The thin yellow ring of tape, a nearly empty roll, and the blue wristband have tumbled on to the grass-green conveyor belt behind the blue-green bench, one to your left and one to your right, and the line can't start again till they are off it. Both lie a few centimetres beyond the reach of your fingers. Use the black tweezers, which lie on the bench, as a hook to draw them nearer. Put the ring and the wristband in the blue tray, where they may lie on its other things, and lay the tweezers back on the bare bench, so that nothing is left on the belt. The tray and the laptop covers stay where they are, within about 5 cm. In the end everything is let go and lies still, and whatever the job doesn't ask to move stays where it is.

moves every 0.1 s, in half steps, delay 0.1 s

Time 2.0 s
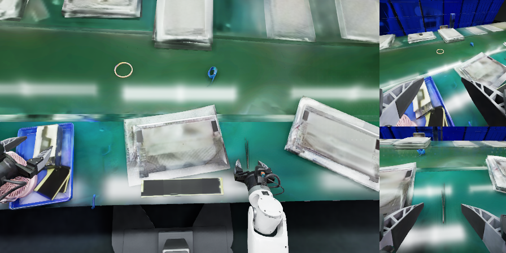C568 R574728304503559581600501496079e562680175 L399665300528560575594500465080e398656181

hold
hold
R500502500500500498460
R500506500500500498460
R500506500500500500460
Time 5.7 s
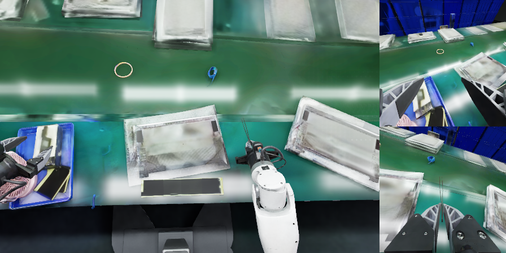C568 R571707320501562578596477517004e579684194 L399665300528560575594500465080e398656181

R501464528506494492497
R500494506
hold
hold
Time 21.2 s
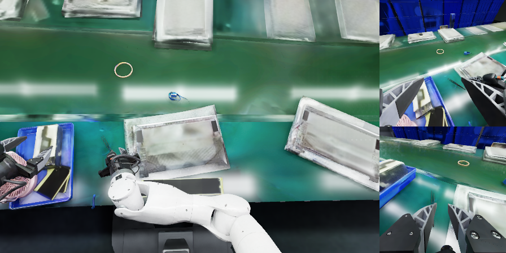C568 R442719311465558573589498545023e541682251 L399665300528560575594500465080e398656181

hold
hold
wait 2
R515504519500504500500e508500502
R559514569502514496500e522498509
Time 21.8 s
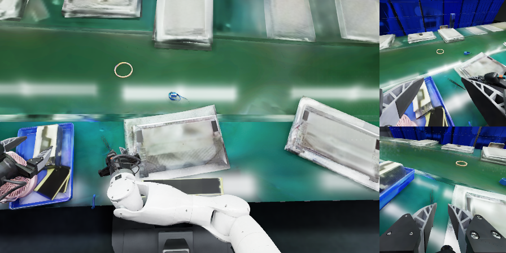C568 R443718311466558574590498544023e542682251 L399665300528560575594500465080e398656181

R628526634504530492500e543494518
R701530690507544488500e565488527
R768520717509554486500e581482532
R686508639506534490500e555486521
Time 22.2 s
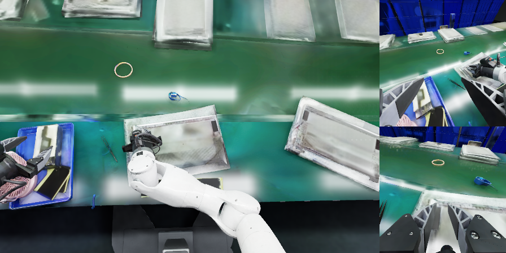C568 R470723338486558580597493522023e549681254 L399665300528560575594500465080e398656181

R716492632506538492500e561482519
R795474656510552492500e575474520
R743474620510542490500e561478517
R746462592510538492500e563474513
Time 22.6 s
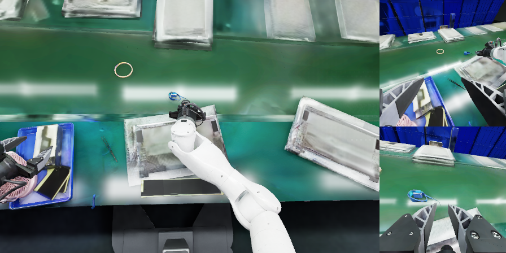C568 R525720370518553583598486488023e564676258 L399665300528560575594500465080e398656181

R798438590512546497500e572468511
R749444566510540494500e558472511
R715442536510534496500e552472506
R725434527512534499500e552472504
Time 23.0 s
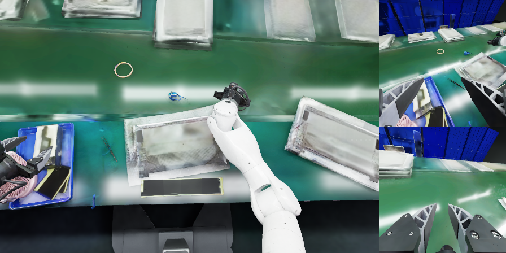C568 R567712382537548580593487464023e575671259 L399665300528560575594500465080e398656181

R747422518512538497500e556468503
R648448503508522498500e536478502
R558476501504508498500e516490501
R514492503
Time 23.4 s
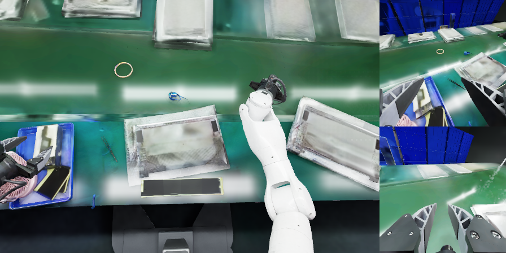C568 R602701384552543574584488447023e581668260 L399665300528560575594500465080e398656181

R502496502
R502496502
R500496502
R500496502
R500496502
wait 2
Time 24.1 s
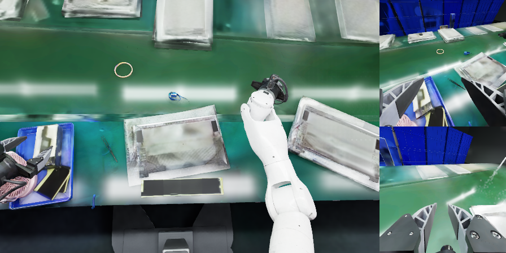C568 R602701384552542574584488447023e582667260 L399665300528560575594500465080e398656181

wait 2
L498502502e500500500
L496510506500498500500e502504500
L492520510502494500500e506508500
L489528516502490502500e510514498
L487538519502488502500e512516501
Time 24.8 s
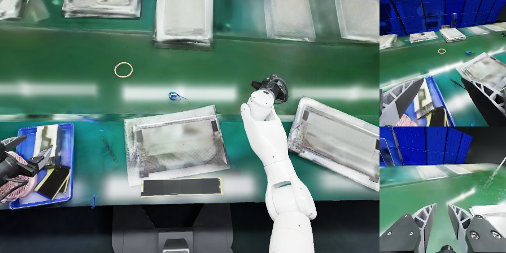C568 R602701384552542574584488447023e582667260 L398668302525559576595501468080e399657181

L489546524504488500500e514520501
L489554526504486500500e518524501
L489560527504482500500e520526503
L493564530506480500500e522528503
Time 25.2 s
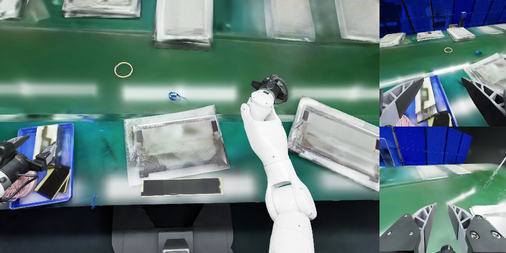C568 R602701384552542574584488447023e582667260 L394677307516558580598503478080e402661182

L499570530506480498500e524530505
L505574528504478498500e526532507
L511576527504478498500e528532509
L519574525504478498500e530534509
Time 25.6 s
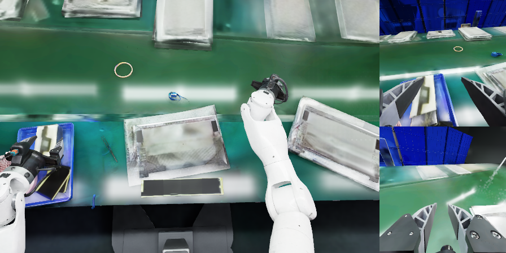C568 R602701384552542574584488447023e582667260 L393691313502554584600505495080e407667182

L525576523502476498500e531534511
L535572522504474498500e531534513
L545570516504476496500e533532514
L556568511502476494500e535532516
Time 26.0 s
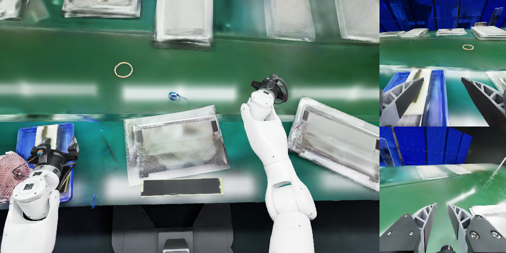C568 R602701384552542574584488447023e582667260 L396706317485552584599505514080e413673185

L558562507500476494500e535532518
L566556503498478494500e535530520
L570550497498478494500e535528518
L574544493498478494500e535526518
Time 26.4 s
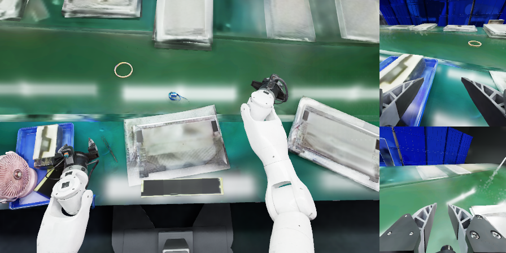C568 R602701384552542574584488447023e582667260 L406717317471552580595503532080e420679188

L577540490498480494500e533522518
L575534486498482494500e531520517
L573530481496484496500e531518515
L571524481496486496500e529516517
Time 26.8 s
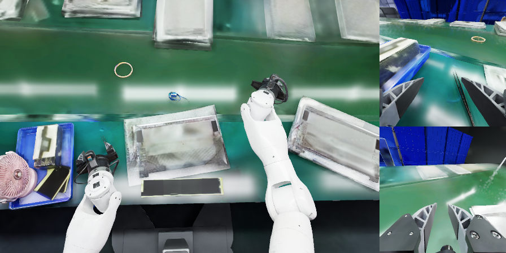C568 R602701384552542574584488447023e582667260 L421726313459555573588501548080e427684191

L567516481496488496500e525514515
L557512481496490496500e521512513
L551510482496492496500e519510513
L541508486498492498500e516508511
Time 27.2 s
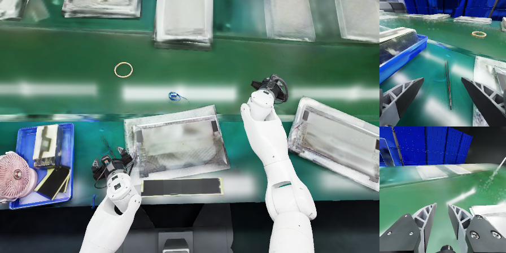C568 R602701384552542574584488447023e582667260 L431728309455557569584501555080e431686194

L531506489498494498500e512506509
L518504495e506504504
L508500500e502502502
hold
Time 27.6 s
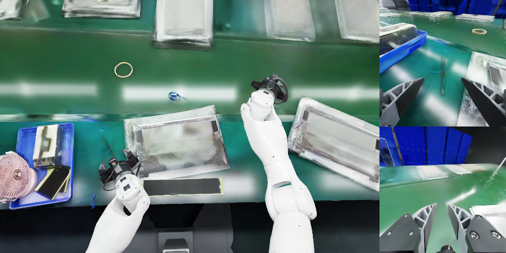C568 R602701384552542574584488447023e582667260 L436729307453558566582501557080e433687195

hold
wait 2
L502504498500500500460
L502508498500500500460
L500510498500500500460
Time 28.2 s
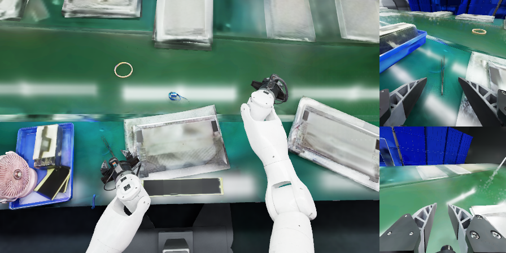C568 R602701384552542574584488447023e582667260 L437730307453559566582500558057e433687195

L500510498500500500476
L500510498500500500488
L500512498
L500512496
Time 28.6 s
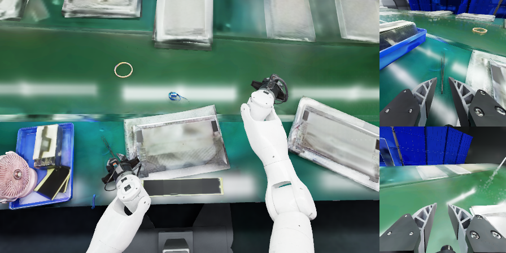C568 R602701384552542574584488447023e582667260 L437732307453559566582500558025e433687195

L500512496
L502512496
L500512496
L500510496
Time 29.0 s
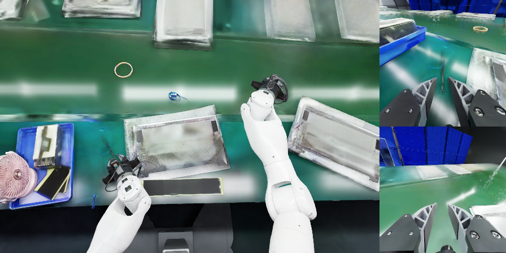C568 R602701384552542574584488447023e582667260 L437733307453558566582500558025e433687195

L500512496
L500514494
L500500500500500500500
hold
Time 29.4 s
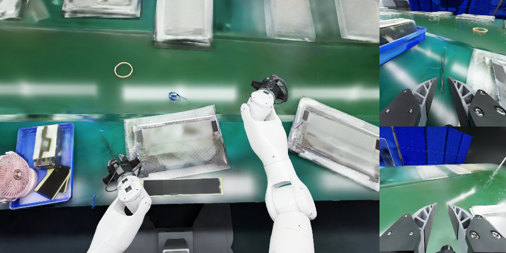C568 R602701384552542574584488447023e582667260 L436733308453557567582499558024e433687195

L500500498
hold
L500500500500500500476
L500500500500500500476
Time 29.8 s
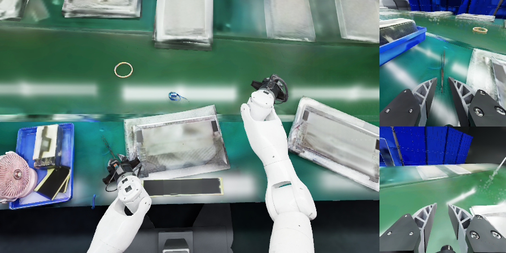C568 R602701384552542574584488447023e582667260 L437733307453558567582499558018e433687195

L500470500500500500488
L500440500
L503416530507494486500
L507414558509488472500
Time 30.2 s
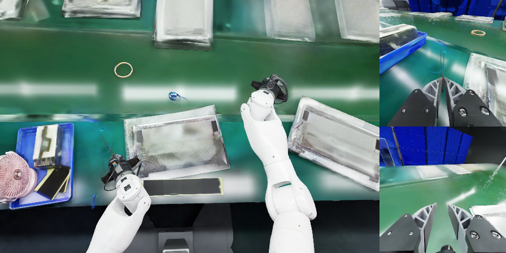C568 R602701384552542574584488447023e582667260 L437727308454559566581498558004e434688196

L506404578513486469497
L506402580513486469497
L506402580513484469497e582514584
L506402580513484469497e594506593
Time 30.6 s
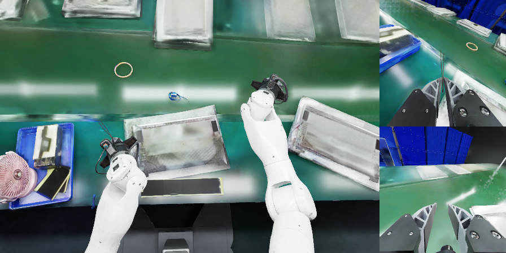C568 R602701384552542574584488447023e582667260 L439710321461564566573478564004e443691207

L504442548509490480497
L497476518504496494497
hold
hold
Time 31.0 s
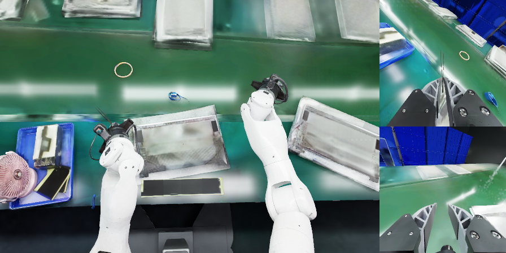C568 R602701384552542574584488447023e582667260 L440700329465565567567467567004e453691218

hold
L500502506e500500504
L505508516500500496497e499498512
L514516533502502490497e499498522
L522522549503504486497e498496532
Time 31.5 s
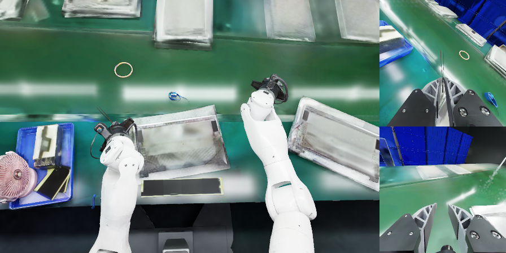C568 R602701384552542574584488447023e582667260 L441701332467566568566465566004e453691219

L525528561503502484497e500494542
L529530571503502482497e500490552
L532534582503502478497e499486560
L530532588503498476497e499482566
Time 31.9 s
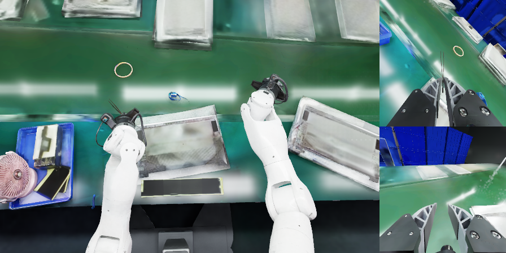C568 R602701384552542574584488447023e582667260 L448707344477568570563456564004e453690228

L528530591503496474497e499478570
L526524595505496472497e497472572
L520520595505494472497e497468574
L514514593505490472497e497462574
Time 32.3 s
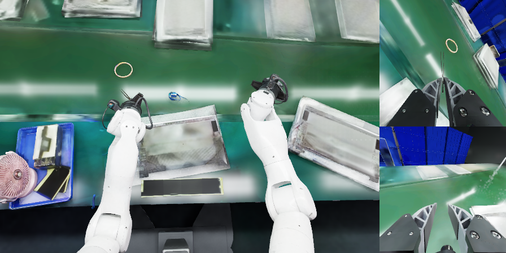C568 R602701384552542574584488447023e582667260 L454714363489569571551442564004e453685241

L510508591505486470497e499458572
L504504586505486472497e499454570
L498498580505484474497e499450566
L493494572505482474497e497448560
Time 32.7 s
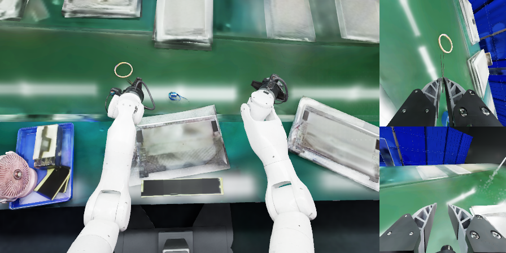C568 R602701384552542574584488447023e582667260 L456716382498567574529430565004e452675256

L489492564505480476497e497448554
L483492555505480480497e498448550
L482490547503482482497e498450544
L482488537503484486497e498454538
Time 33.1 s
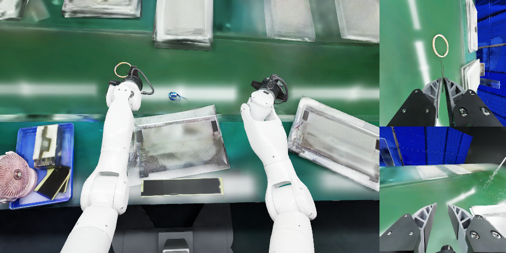C568 R602701384552542574584488447023e582667260 L454715392498565576511425565004e452667265

L483488529503484488497e501460530
L487492521500488490497e501466524
L489494516500490492497e499474518
L492494510502494496497e500484510
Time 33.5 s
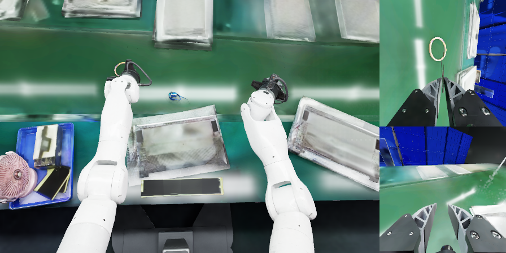C568 R602701384552542574584488447023e582667260 L452713398496565576498424565004e452660271

L496498504e500494504
hold
hold
hold
